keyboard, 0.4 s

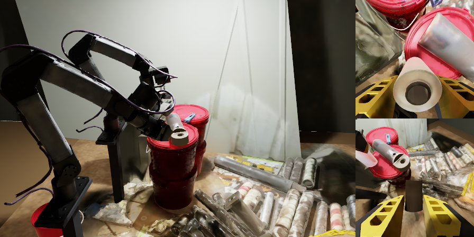R -51 433 874, 48 66 58, 77 1 -64, 30. L -106 477 1172, 16 98 16, 70 0 -72, 61. Camera 562, 0 39 92, 100 0 0

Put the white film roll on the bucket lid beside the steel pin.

R> x3 L> a1 f1 x7
